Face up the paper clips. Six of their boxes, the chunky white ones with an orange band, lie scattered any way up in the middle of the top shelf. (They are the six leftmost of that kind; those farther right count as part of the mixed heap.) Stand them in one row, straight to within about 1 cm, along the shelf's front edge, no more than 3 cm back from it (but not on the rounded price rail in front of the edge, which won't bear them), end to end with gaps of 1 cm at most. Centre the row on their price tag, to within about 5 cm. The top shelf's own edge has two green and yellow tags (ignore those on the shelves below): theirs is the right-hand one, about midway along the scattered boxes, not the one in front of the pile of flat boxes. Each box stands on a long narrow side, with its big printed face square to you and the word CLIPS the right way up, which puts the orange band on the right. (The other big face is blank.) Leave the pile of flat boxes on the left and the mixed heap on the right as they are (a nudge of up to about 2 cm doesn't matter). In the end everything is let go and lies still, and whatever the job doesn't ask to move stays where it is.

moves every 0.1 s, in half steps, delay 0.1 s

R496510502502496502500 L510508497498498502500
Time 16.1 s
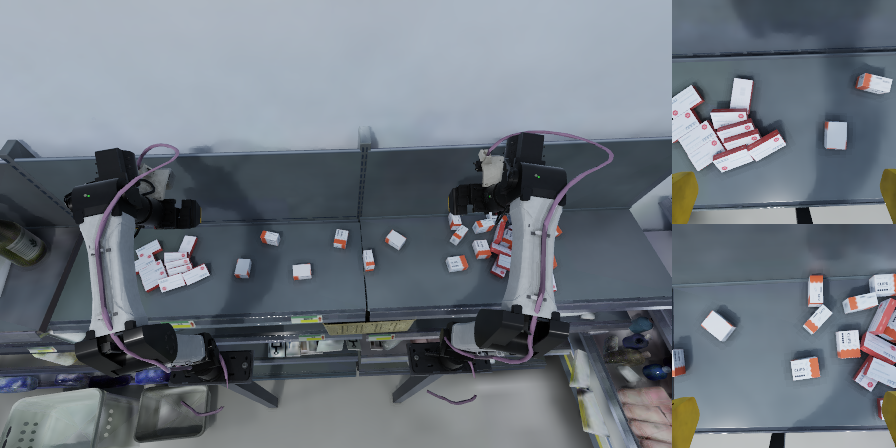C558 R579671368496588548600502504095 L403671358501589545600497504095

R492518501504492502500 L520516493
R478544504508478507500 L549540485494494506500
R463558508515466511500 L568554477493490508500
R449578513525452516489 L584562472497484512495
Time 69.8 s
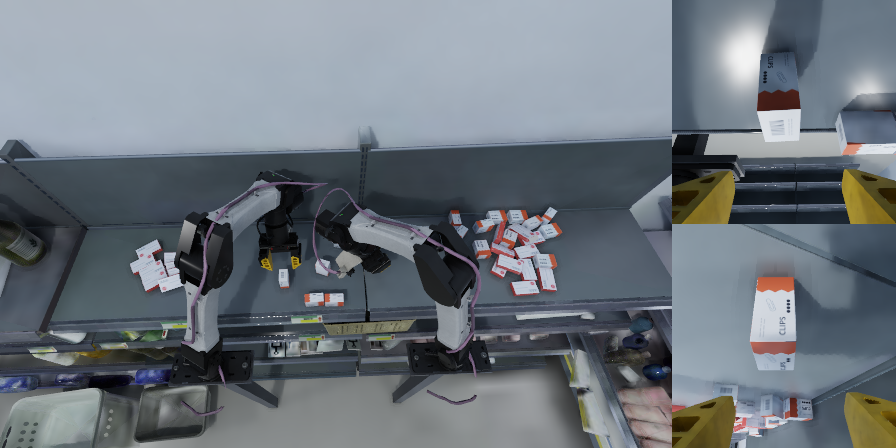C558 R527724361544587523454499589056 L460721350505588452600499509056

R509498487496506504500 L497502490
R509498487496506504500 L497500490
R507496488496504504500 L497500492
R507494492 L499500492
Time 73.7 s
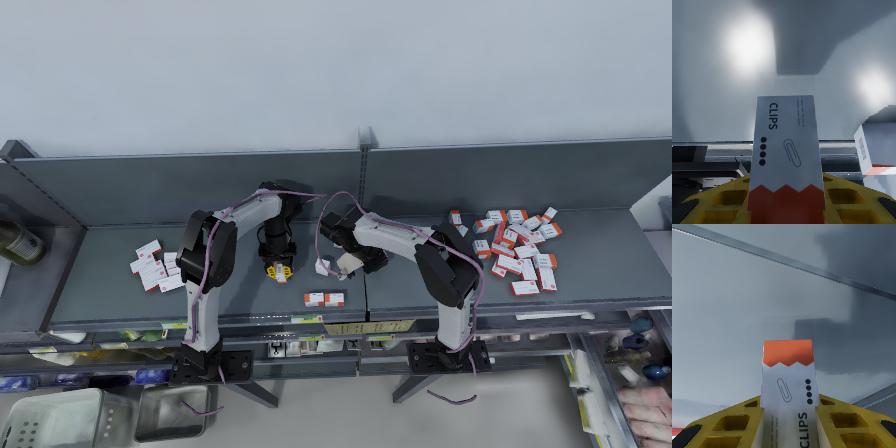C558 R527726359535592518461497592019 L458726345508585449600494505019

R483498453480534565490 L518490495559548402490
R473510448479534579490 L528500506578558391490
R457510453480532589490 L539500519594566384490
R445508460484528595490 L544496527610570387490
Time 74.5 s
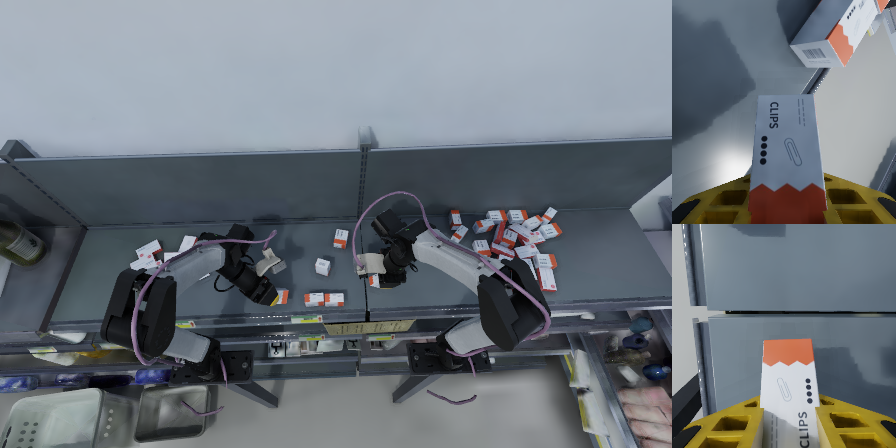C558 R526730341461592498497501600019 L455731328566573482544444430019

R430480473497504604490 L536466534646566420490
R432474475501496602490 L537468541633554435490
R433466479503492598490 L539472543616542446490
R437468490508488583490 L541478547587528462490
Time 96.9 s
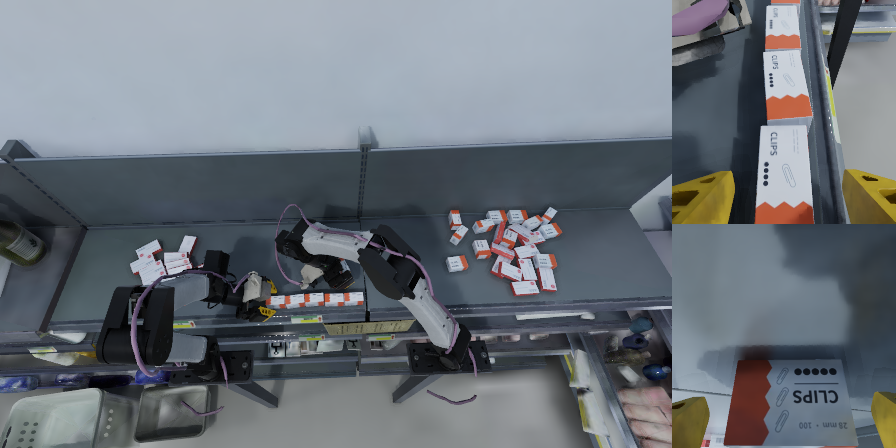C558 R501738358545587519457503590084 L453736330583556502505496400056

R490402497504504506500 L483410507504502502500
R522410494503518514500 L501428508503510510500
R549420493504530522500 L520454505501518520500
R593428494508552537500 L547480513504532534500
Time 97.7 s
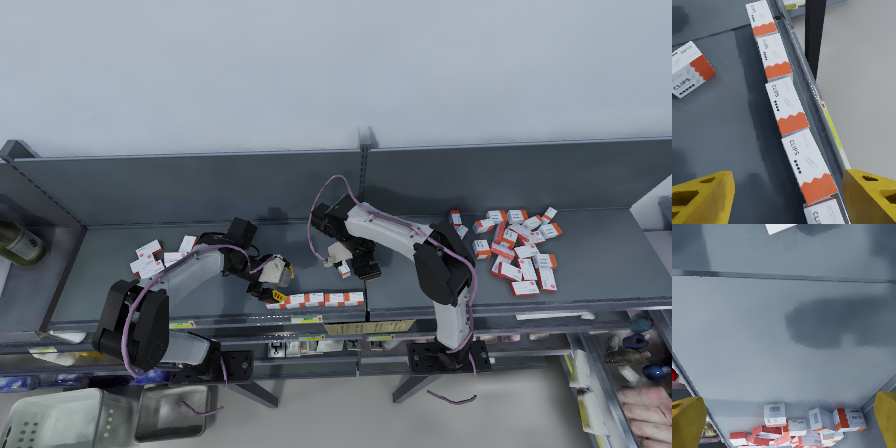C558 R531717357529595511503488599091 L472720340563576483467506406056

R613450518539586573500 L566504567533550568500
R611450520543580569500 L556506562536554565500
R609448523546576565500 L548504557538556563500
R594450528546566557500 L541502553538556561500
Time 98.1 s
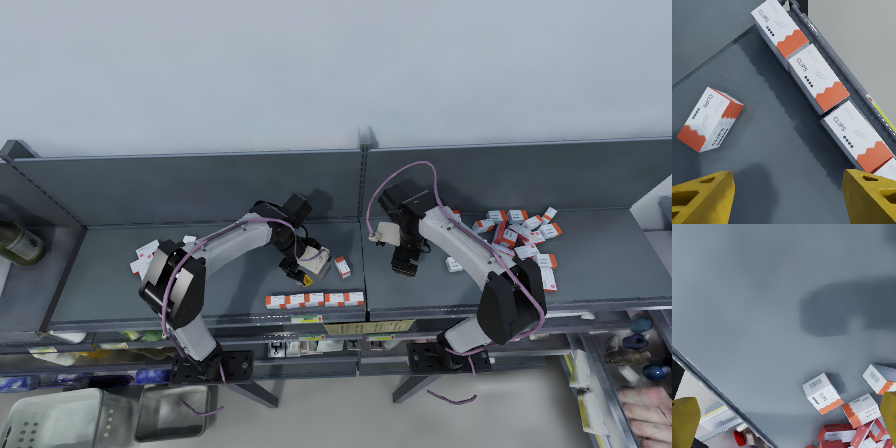C558 R553710357511598519545478587093 L487720349540590482443509419056

R584454530545556549500 L539500551538558559500
R552464530537538539500 L531498548536556555500
R528470530532524530500 L525498546537554553500
R502478528525508522500 L508504537529544546500
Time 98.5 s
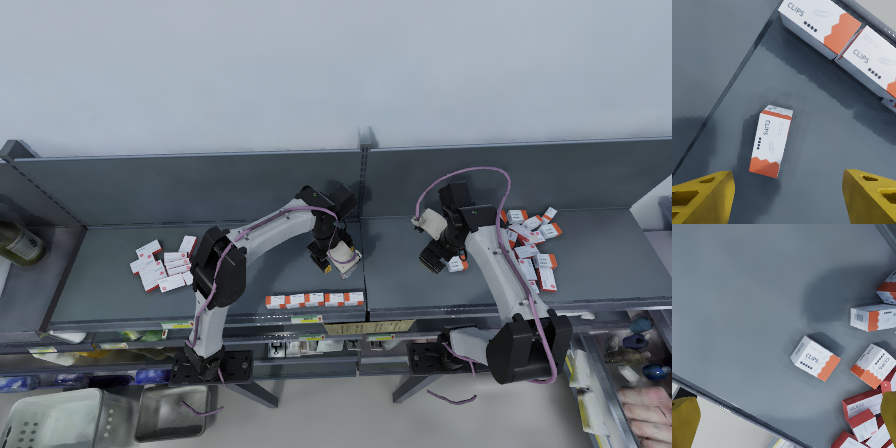C558 R568705358503595531571476566093 L502720357515599492418508443056

R490484525521502517500 L496510530525534540500
R488484523519500513500 L479520521516522531500
R489484521519500511500 L475526516512512523500
R490482523517500509500 L477522514509506517500
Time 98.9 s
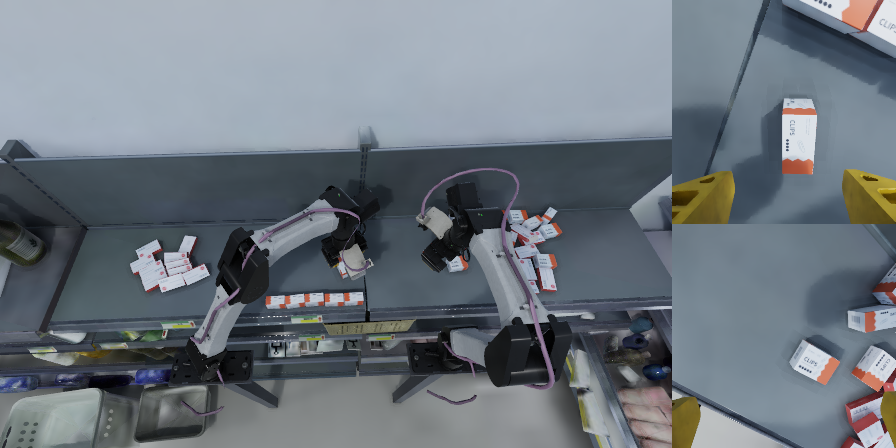C558 R567705358501595532572477566093 L503722358504600497412502453056

R491482521517500509500 L481520515509504513500
R491482521517500509500 L485514513507502511500
R491482521517500509500 L485512513507502511500
R491482521517500509500 L487506513507502509500
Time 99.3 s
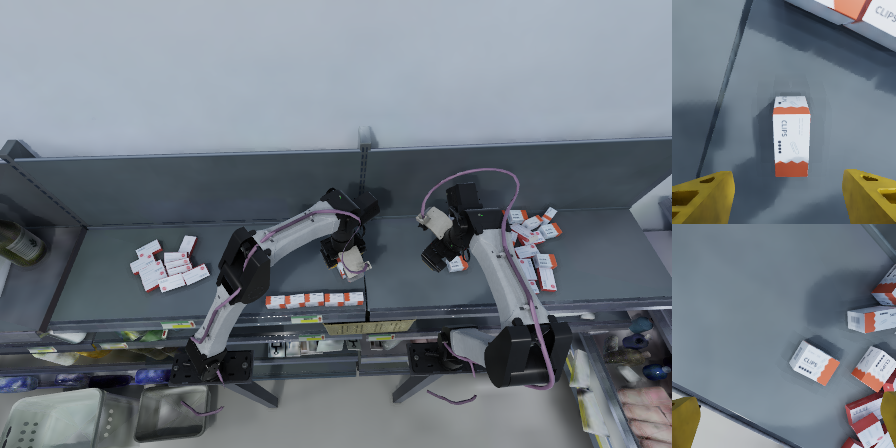C558 R567705358501595532572477566093 L502723358503600497411501454056

R491482521517500509500 L487508513507502509500
R491482521517500509500 L487508513507502509500
R493484520515500509500 L485506513507502511500
R495490516512500507500 L485506513507502511500
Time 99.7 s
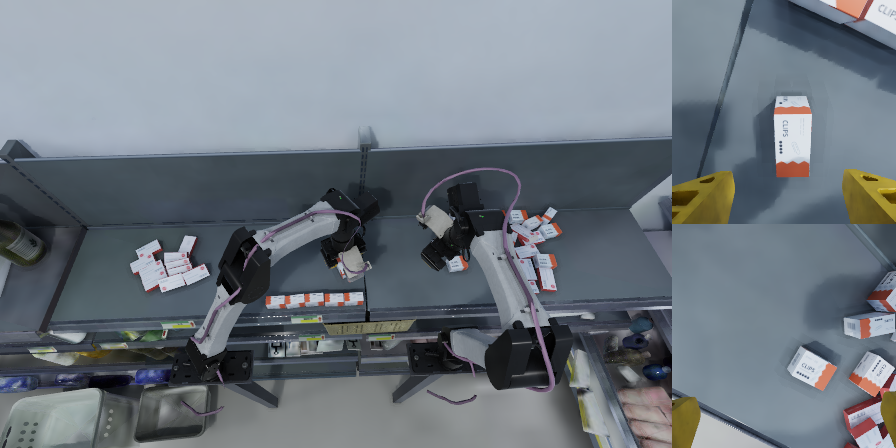C558 R567704360498593537572476565093 L502724358503600498411501454056

R497496510506500504500 L487504513507502511500
R498500506 L487504511505502508500
R500500504 L487504511505502508500
L487504511505500508500
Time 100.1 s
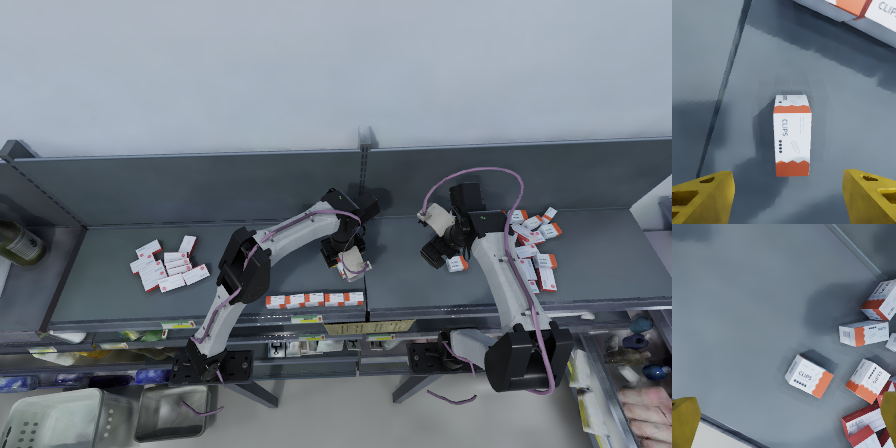C558 R566703361497592539573476564093 L502724358502600498411501454056

L487504511505502508500
L487504511505502508500
L487504511505502508500
L487504511505500508500
L487504511505500508500
L489504509505500508500
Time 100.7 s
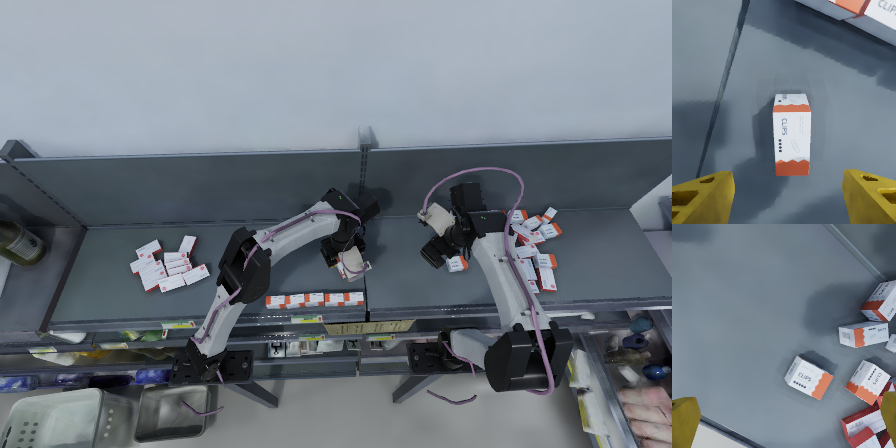C558 R566703361496592539573476564093 L502724358502600498411501455056

L489504509505500508500
L489504507504500506500
L489502507504500506500
L491502507504500506500
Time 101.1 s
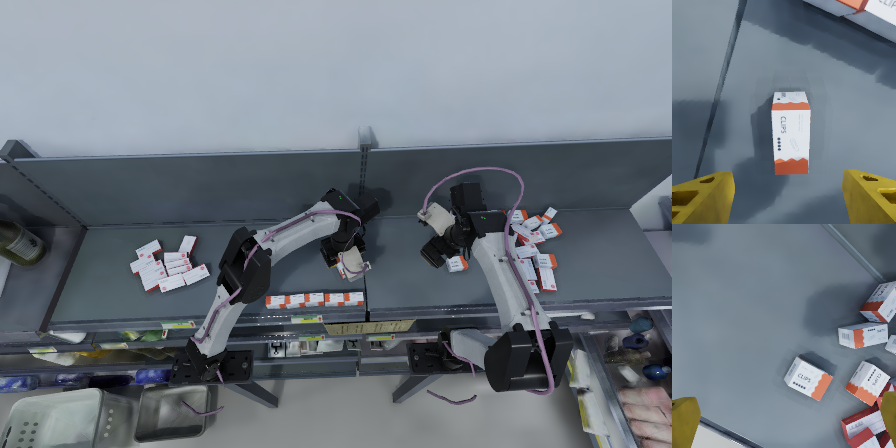C558 R566703361496592539573476564093 L502724358501600499411501455056

L491502507504500506500
L491502507504500506500
L491502507504500506500
L491502507504500506500
L492500505504500506500
L494498506
L496496504
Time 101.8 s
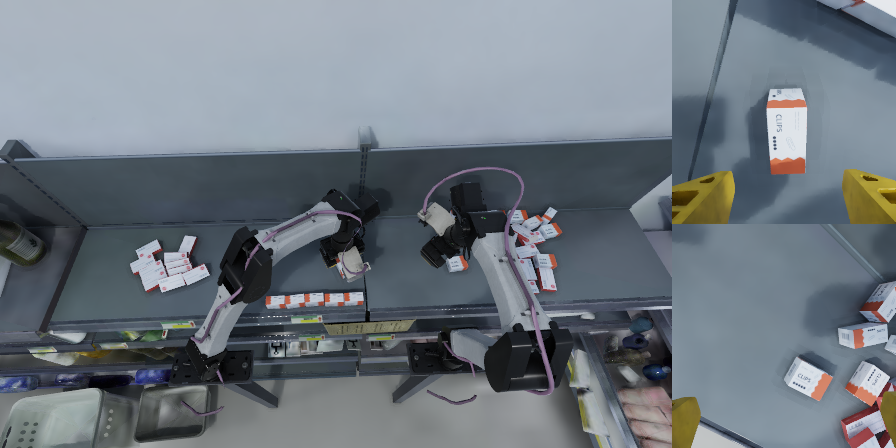C558 R566703361496592539573476564093 L501725359499600500411499454056

L500494504
L500494502
L500494502
L500496502
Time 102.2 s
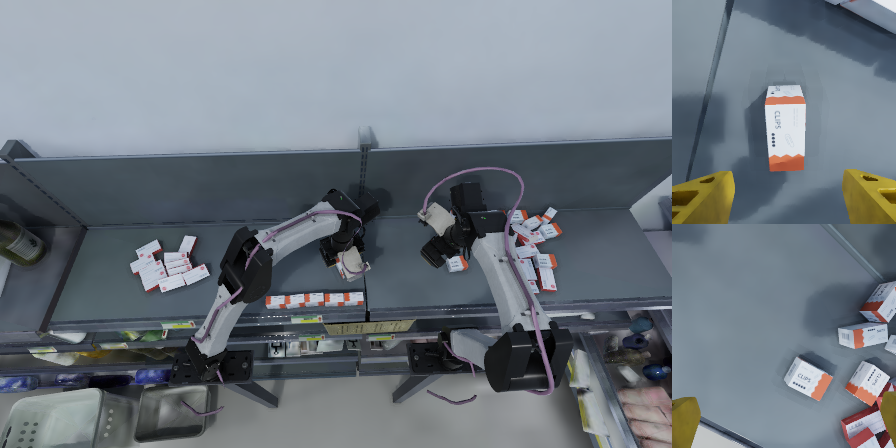C558 R566703361496592539573476564093 L501725359498600500411499454056

hold
L502516500
L502534500502502498500
L502560498500500500500
L502578498
L508566503502500498500
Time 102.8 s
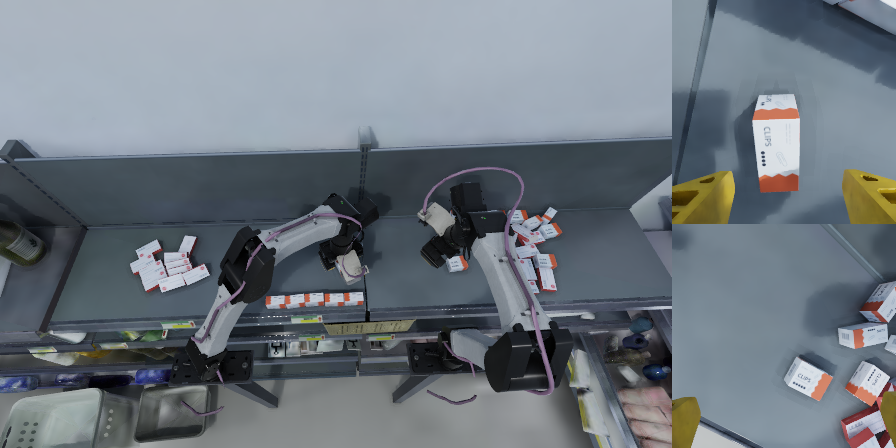C558 R566703361496592539573476564093 L500732358497600499411496455056

L510556505
L510538507502500496490
L510526507502500496490
L506516504502500498460
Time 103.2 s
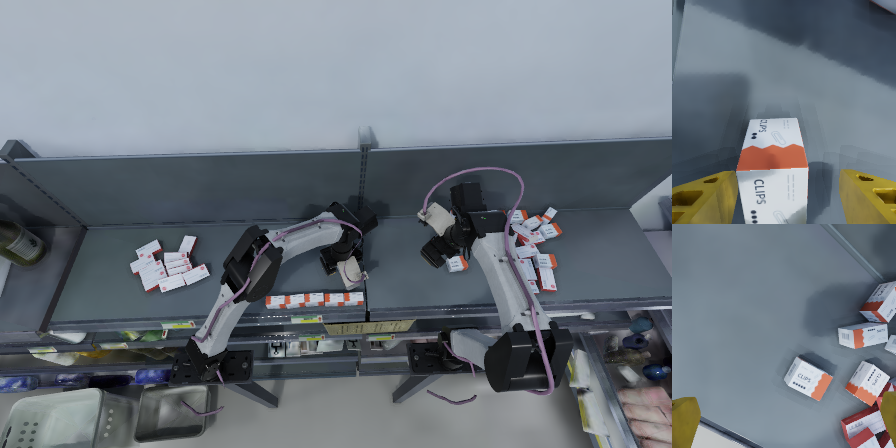C558 R566703361496592539573476564093 L500739359497600499411497455047

L504512500502500498460
L500508498500500500469
L498506498500500500482
L498504498500500500482
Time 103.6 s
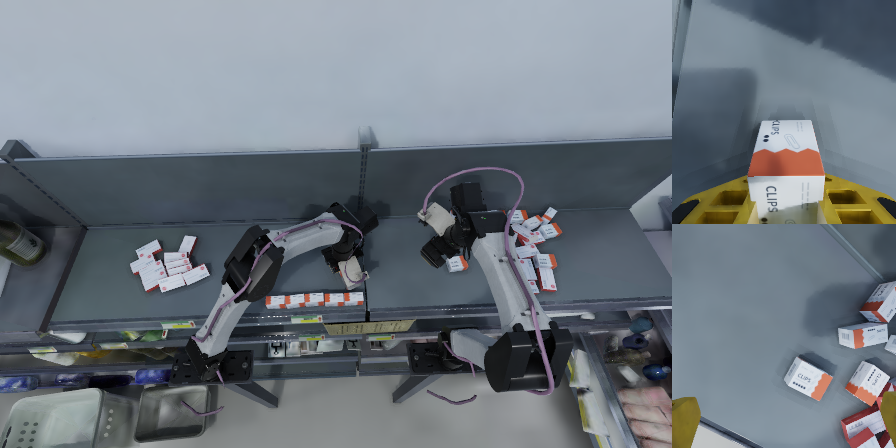C558 R566703361496592539573476564093 L501739359498600500411498455019

L498500498500500500482
L498480500502498498490
L498460500
L494434498
L492408497502496498490
L471406488502484496490
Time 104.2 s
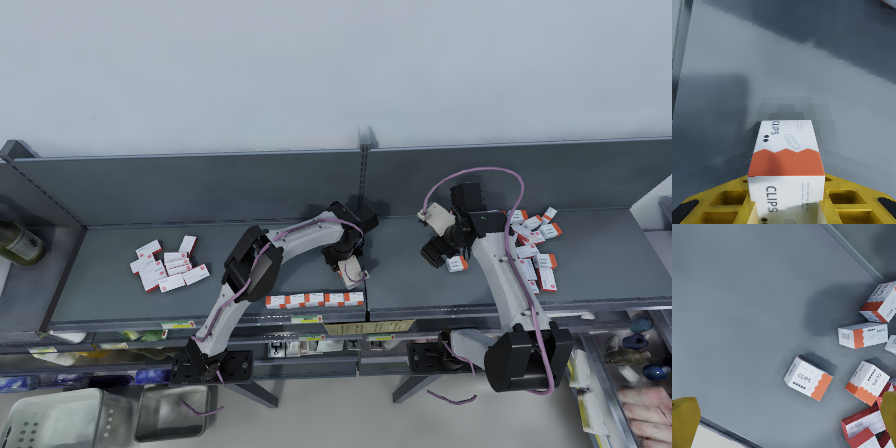C558 R566703361496592539573476564093 L501736359497600499411496455019

L447412476502474496490
L409424458502454496490
L381436452502440498490
L365452447502426496490
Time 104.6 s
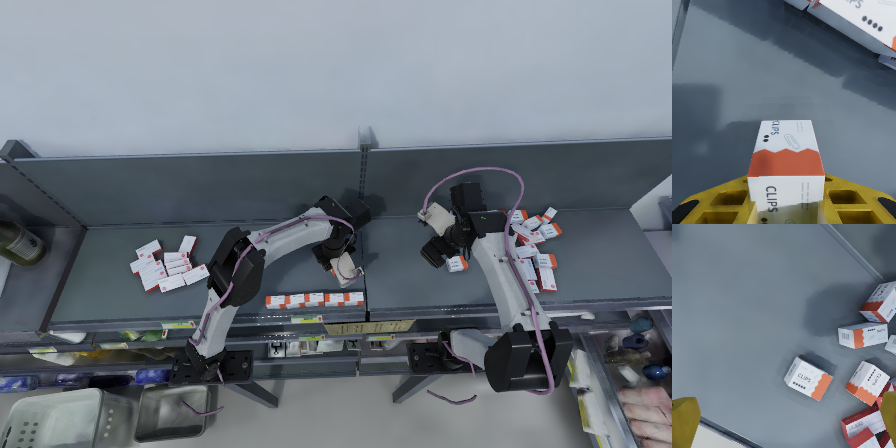C558 R566703361496592539573476564093 L486726351495600497422494438019

L367458453506420494490
L367472451509416493490
L369482453509416493490
L367498451508416495490
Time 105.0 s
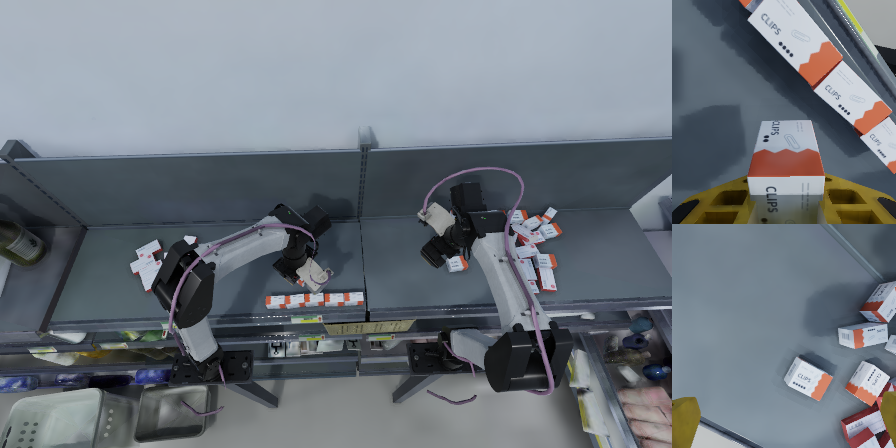C558 R566703361496592539573476564093 L464722343495600496447494415019

L369510451508416495490
L377520454508420495490
L383524456508424495490
L418528470508440495490
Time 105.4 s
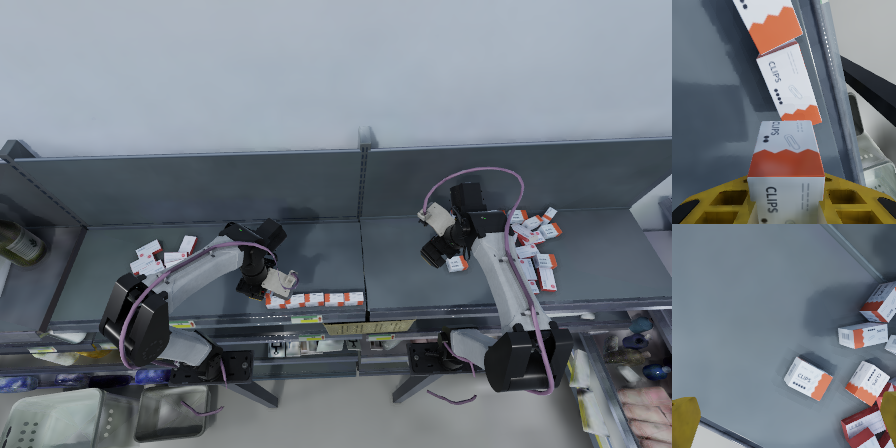C558 R566703361496592539573476564093 L442726333497600495486495401019

L447532480508454497490
L486532495508472497490
L506530504508484497490
L513520513510490495490
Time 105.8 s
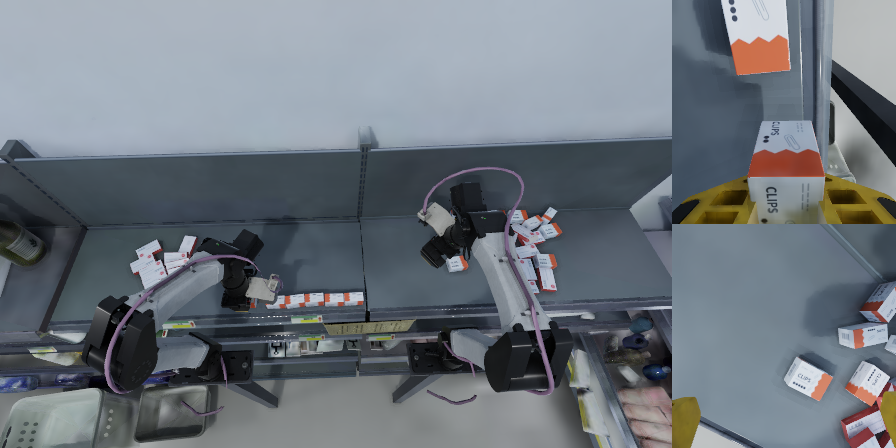C558 R566703361496592539573476564093 L435731329497600495504495400019

L515516513508492497490
L511510509506494496490
L508506505506496498490
L504504504506496498490
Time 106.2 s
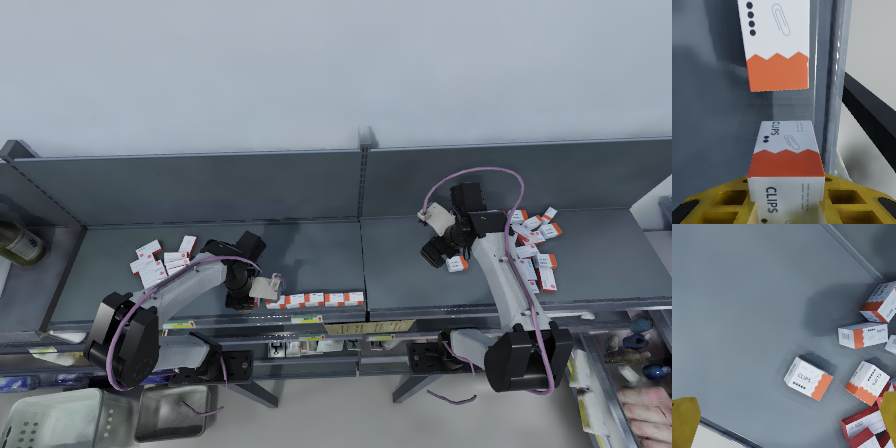C558 R566703361496592539573476564093 L437732330498600497506497400019

L502504502504496498490
hold
hold
L506514500
L514524501
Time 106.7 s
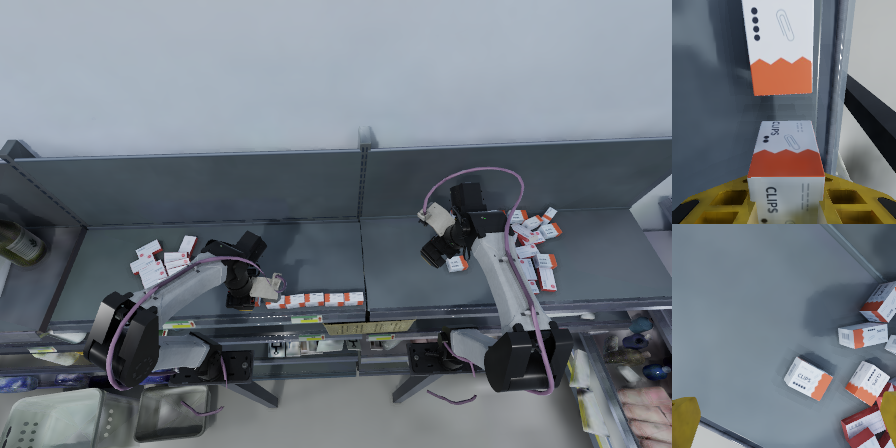C558 R566703361496592539573476564093 L437733330498600497506497400019

L518530503
L520530505
L517522509506496496490
L515516509506498496490
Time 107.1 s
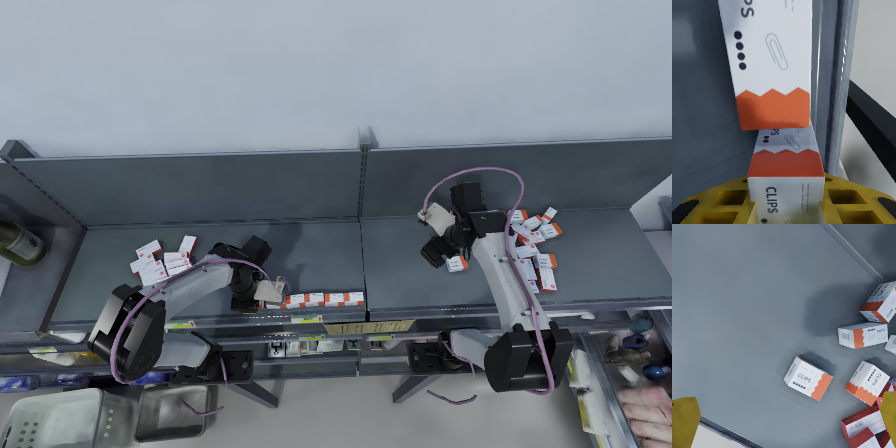C558 R566703361496592539573476564093 L439737330498600496506496400019

L511510509506498496490
L508506505
L504504502
hold
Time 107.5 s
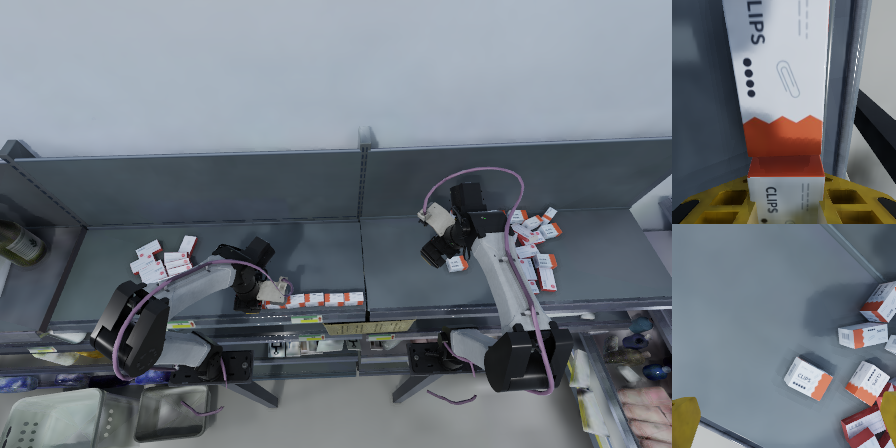C558 R566703361496592539573476564093 L440738331498600498506498400019

hold
hold
hold
hold
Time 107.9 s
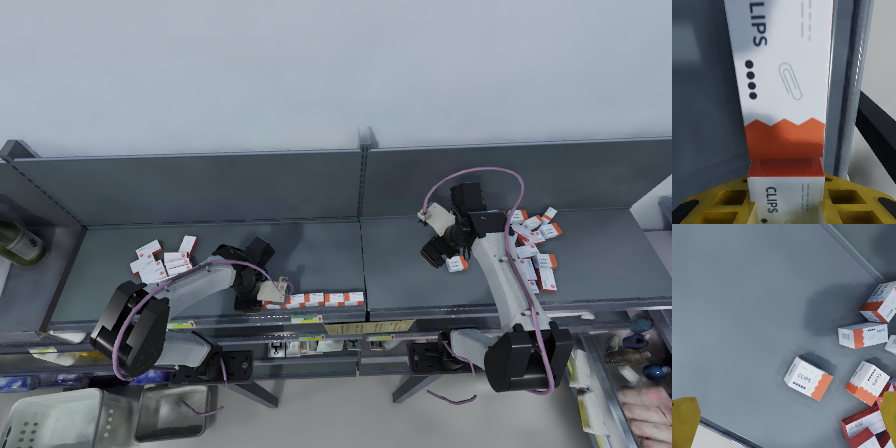C558 R566703361496592539573476564093 L440739331498600498507498400019

hold
hold
hold
L500498500502500500538
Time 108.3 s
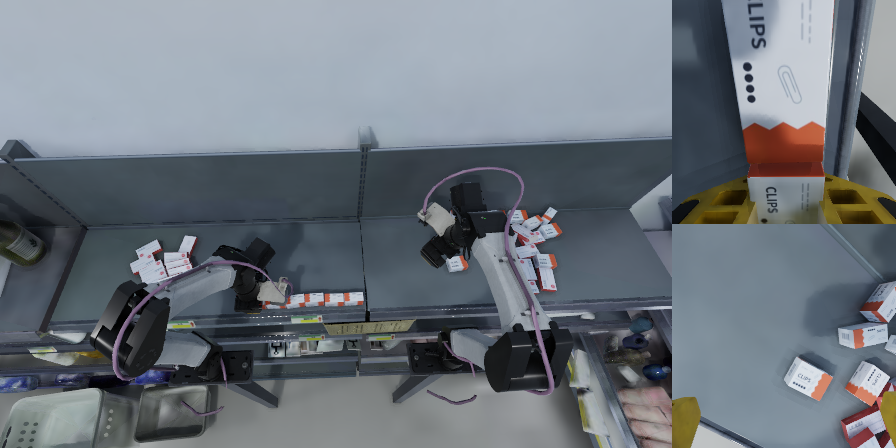C558 R566703361496592539573476564093 L440739331499600498507498400019

L500498500500500500539
L500498500500500500530
hold
L498480500
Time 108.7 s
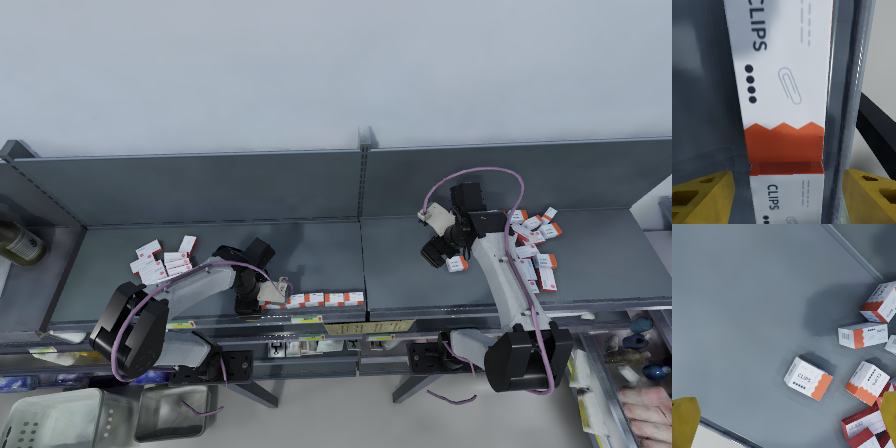C558 R566703361496592539573476564093 L441739331499600499507499400056

L498458500
L498426502
L500402506500498500500
L491402515506486496500
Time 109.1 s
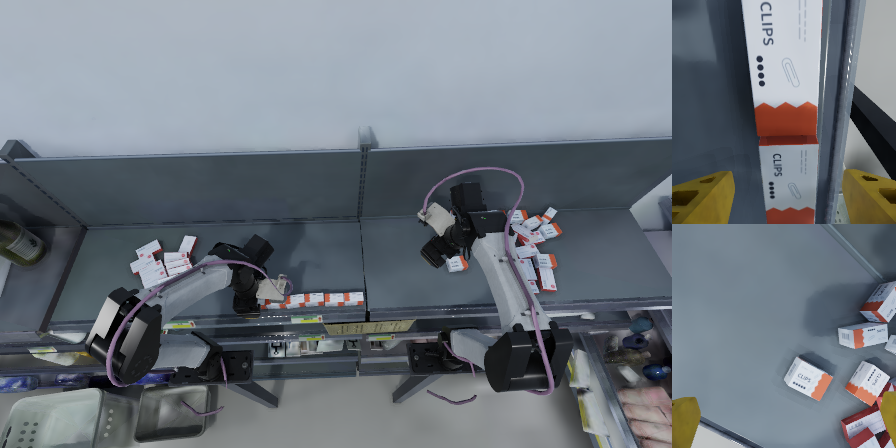C558 R566703361496592539573476564093 L441730332500600501507501400056

L479412521510474495500
L463412544519452487510
L455402569529434480510
L458398585538428476529
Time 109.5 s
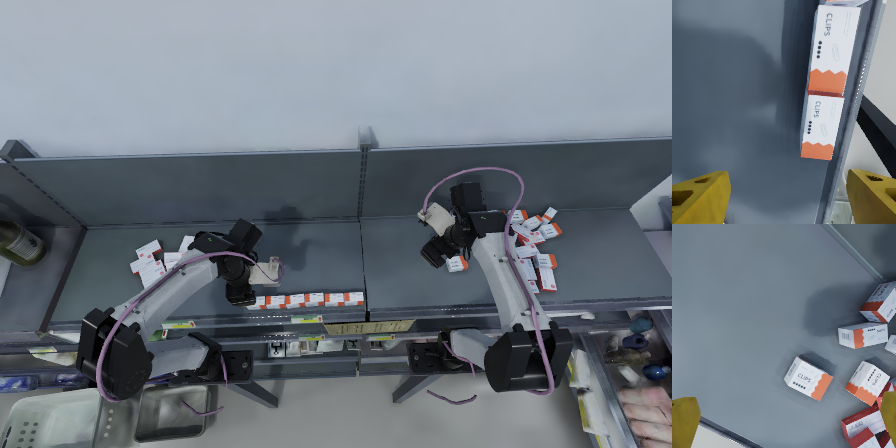C558 R566703361496592539573476564093 L437717339505599513527511404065

L464400586542430475524
L475424568532446478517
L482442555525460484505
L491462540517476489500
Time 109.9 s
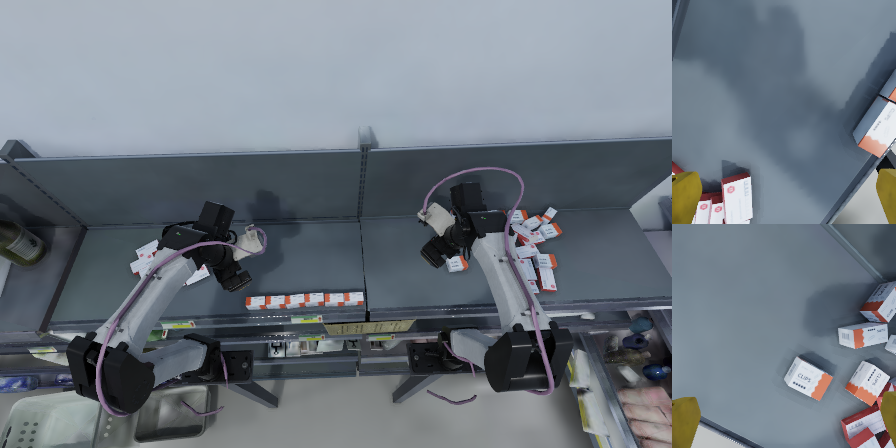C558 R566703361496592539573476564093 L432705348508595531557521420093

L498472528513486493500
L499476522510492495500
L499478520510494497500
L501478522510496497500
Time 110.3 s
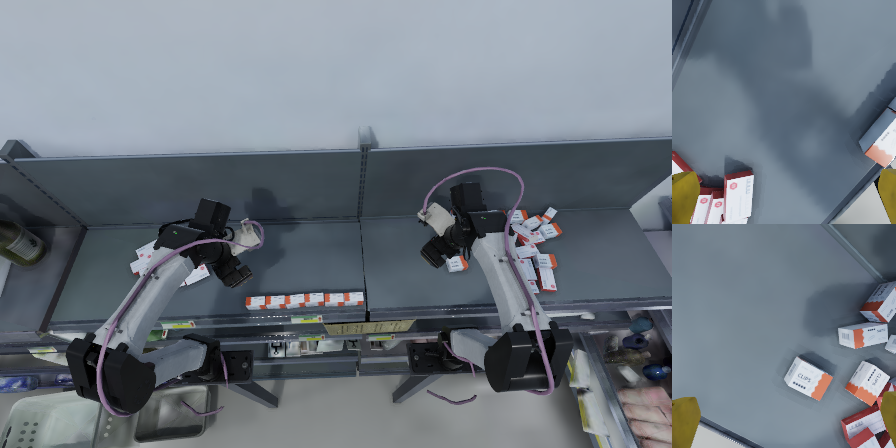C558 R566703361496592539573476564093 L432705348508595532560521423093

L501478520510498497500
L501478520510498497500
L501478520510498499500
L501478520510498499500
L501478520510498499500
L501478520510498499500
L501478520510498499500
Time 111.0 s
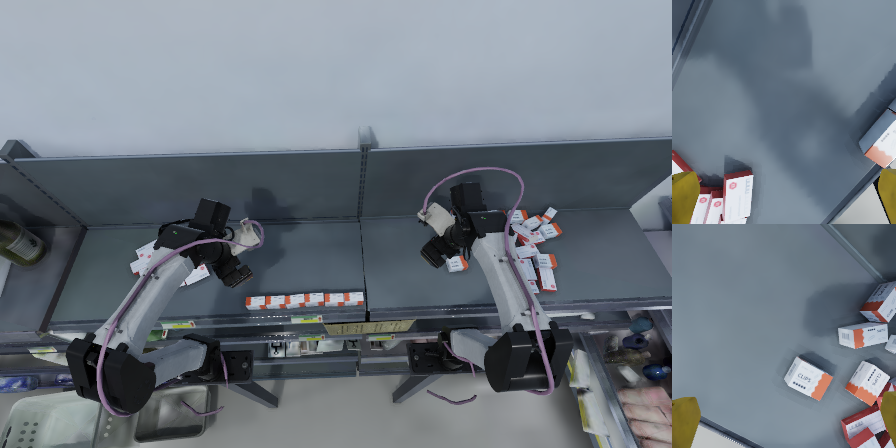C558 R566703361496592539573476564093 L432704349509594532560521423093

L501482518508498499500
L499486514506498498500
L499486514506498498500
L499486514506498498500
L499488514506498498500
L499488514506498498500
L499488514506498498500
L499488512506500498500
L499488512506500498500
L499488512
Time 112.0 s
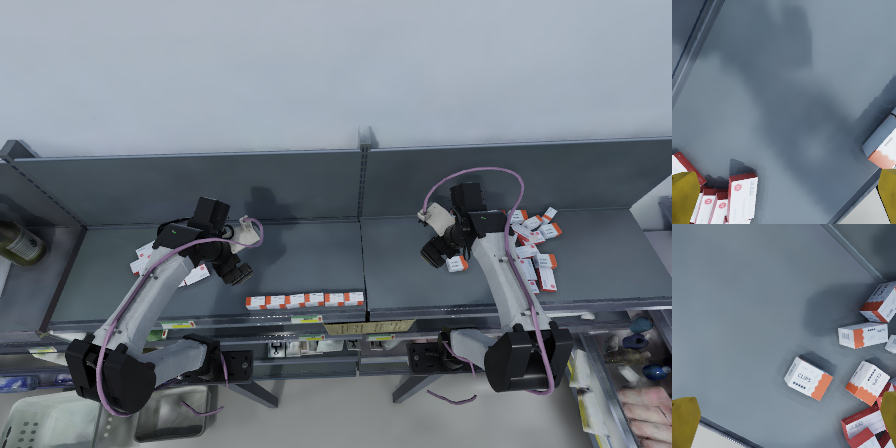C558 R566703361496592539573476564093 L432703350509594534561522424093

L499490510
L499490510
L499492508
L499490508
L499492508
L499492508
L499492508
L501492508
L501492508
L502492506
L502492506
L502492506
L502492506
L500494504
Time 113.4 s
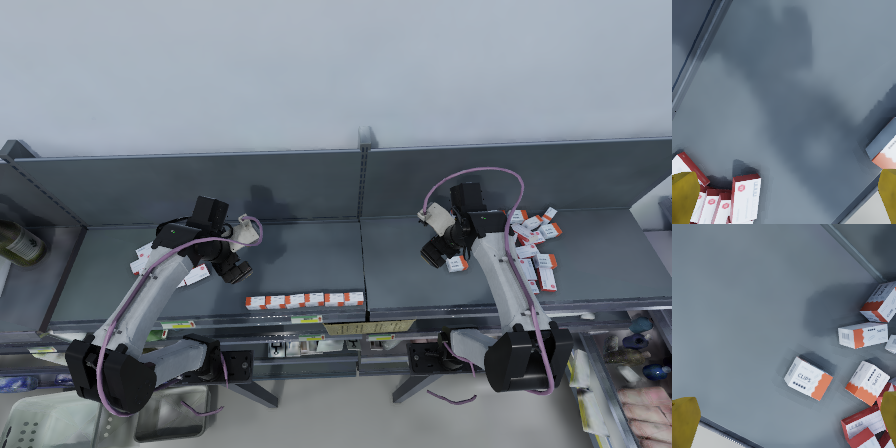C558 R566703361496592539573476564093 L432703351509593535562523424093

done
